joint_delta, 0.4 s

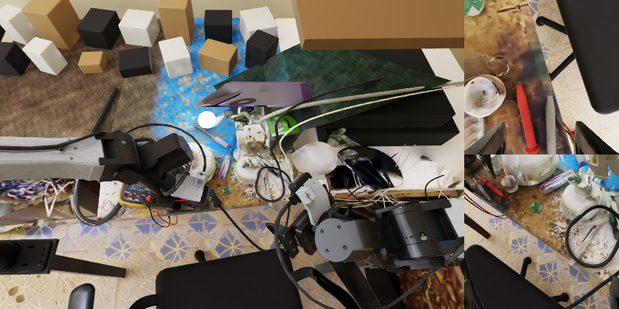R joints 94 72 43 -22 32 42, 65 -168 143, 48 58 -66, 69 -71 -12, 97. L joints -69 116 81 -39 11 30, 127 68 46, -7 -33 -94, -98 18 1, 48. Camera -81 -49 678, 47 -1 -88, -2 -100 0

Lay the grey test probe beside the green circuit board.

R500500500500500500501 L499522483528500499501
